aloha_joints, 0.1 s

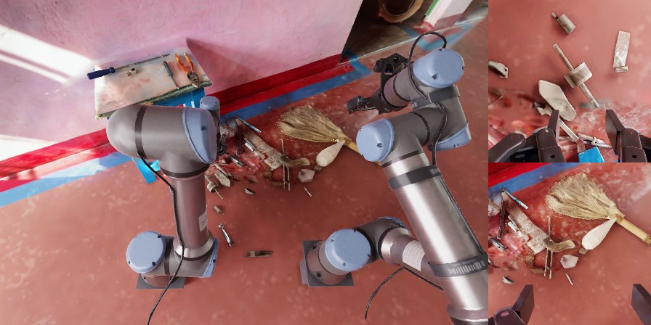R joints -72 -53 -113 -77 81 16, 370 -362 670, 47 -1 -88, -2 -100 1, 88. L joints -93 -114 -115 -52 91 175, 470 146 239, -19 3 -98, -1 100 3, 45. Camera -182 36 1254, 53 -3 -85, -2 -100 3
[-1.628, -1.986, -2.011, -0.909, 1.585, 3.052, 0.52, -1.259, -0.932, -1.972, -1.345, 1.416, 0.277, 1.00]

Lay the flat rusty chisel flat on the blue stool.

[-1.497, -2.179, -2.098, -0.668, 1.617, 3.253, 0.52, -1.259, -0.932, -1.972, -1.345, 1.416, 0.277, 1.00]
